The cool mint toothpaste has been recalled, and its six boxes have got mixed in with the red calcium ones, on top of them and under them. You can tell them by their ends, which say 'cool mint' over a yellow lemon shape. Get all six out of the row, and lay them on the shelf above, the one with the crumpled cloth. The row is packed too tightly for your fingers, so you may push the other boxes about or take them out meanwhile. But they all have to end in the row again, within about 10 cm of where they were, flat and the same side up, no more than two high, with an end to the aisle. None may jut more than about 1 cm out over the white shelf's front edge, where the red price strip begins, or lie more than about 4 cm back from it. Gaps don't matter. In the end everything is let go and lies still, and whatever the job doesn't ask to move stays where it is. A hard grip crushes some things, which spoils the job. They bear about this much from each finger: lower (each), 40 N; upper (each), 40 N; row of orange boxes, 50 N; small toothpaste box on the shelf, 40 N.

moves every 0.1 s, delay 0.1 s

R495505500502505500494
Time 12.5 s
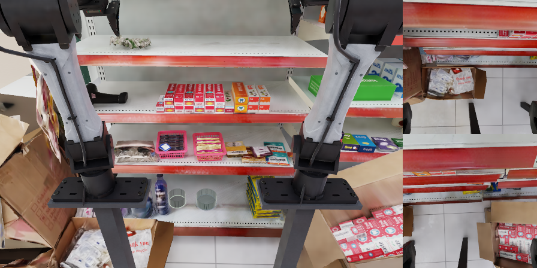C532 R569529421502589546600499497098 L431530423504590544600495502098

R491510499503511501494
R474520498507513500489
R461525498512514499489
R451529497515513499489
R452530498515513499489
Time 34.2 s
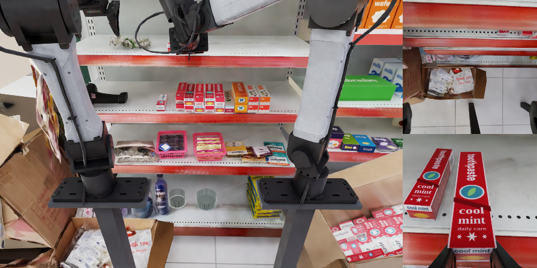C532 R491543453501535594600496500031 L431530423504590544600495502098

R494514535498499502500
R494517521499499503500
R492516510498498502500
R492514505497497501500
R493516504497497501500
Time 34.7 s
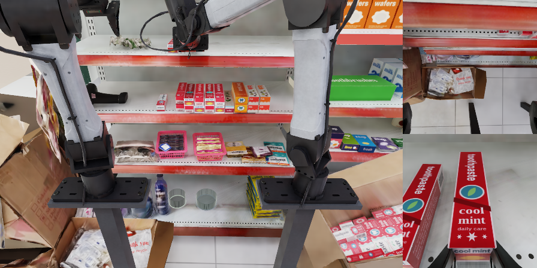C532 R492545461504533594600498497031 L431530423504590544600495502098

R493515504497497501500
R494516503497497501500
R494518503496497500500
R494518502496497500516
R494519502496497500516
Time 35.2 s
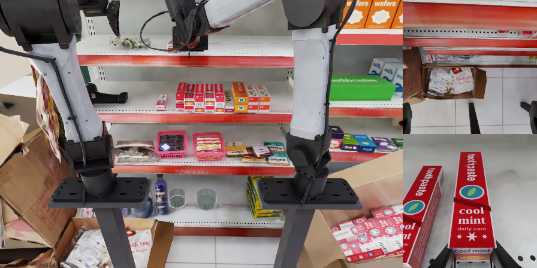C532 R491544462503532595600499497036 L431530423504590544600495502098

R494519502496497500510
R495519502496497499500
R495518501496497499500
R496514500496497500500
R497510500497498500500
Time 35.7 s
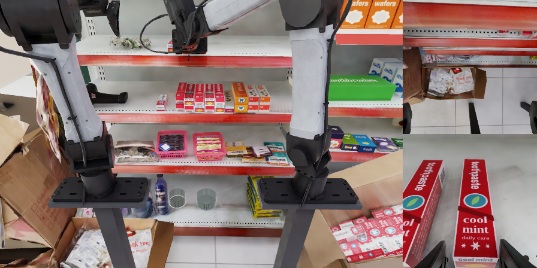C532 R491547462502534594600498498046 L431530423504590544600495502098

R498505500
R499504499
R500502499
hold
hold
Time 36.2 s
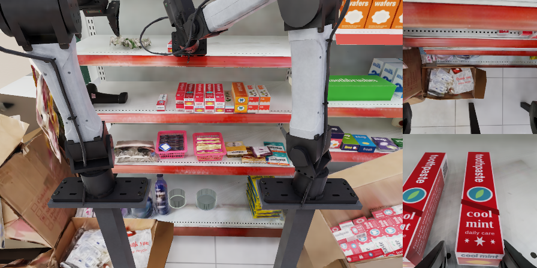C532 R490549462501536593600499500046 L431530423504590544600495502098

hold
hold
R503498491501502501500
R506496482502505501500
R507494463503506502500
R506490444504505502500
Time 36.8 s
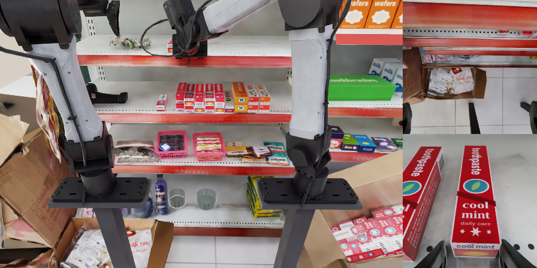C532 R491550460503536593600499497046 L431530423504590544600495502098

R501504443504502501517
R498516453504502502517
R498536471503502501508
R496549481503502501500
R496563492503501498500
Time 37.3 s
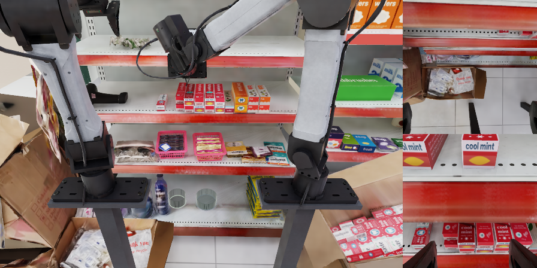C532 R488560441501535593600500499062 L431530423504590544600495502098

R496575497501500494500
R498569505502500493500
R499558510505500493500
R501539512505501495500
R505527510504502495500
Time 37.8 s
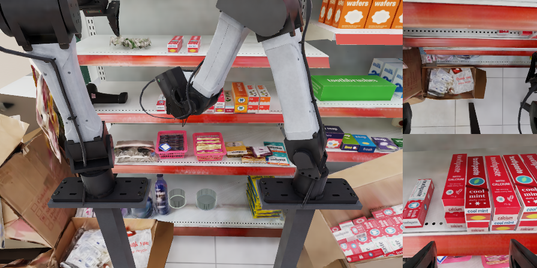C532 R484591442499531595600501501062 L431530423504590544600495502098

R506509508503502497500
R505501504502502497500
R504497502502502497500
R503496502502502498500
R503496502502502498500
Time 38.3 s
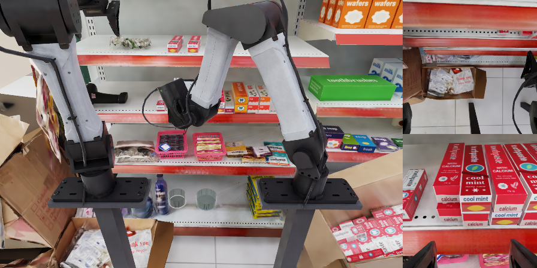C532 R485594444500530596600500500062 L431530423504590544600495502098

R503497502502502498500
R503497501
R502498501
R501498501
hold
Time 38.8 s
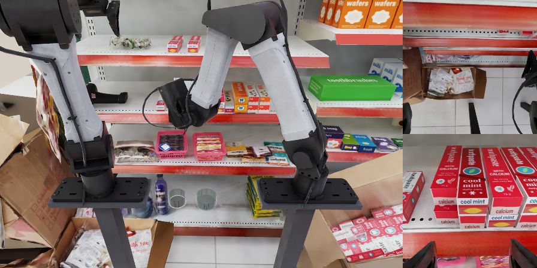C532 R486593444502528596600498499062 L431530423504590544600495502098

hold
hold
hold
R497501510499498500500
R495502520499497499500
R495501532499497500500
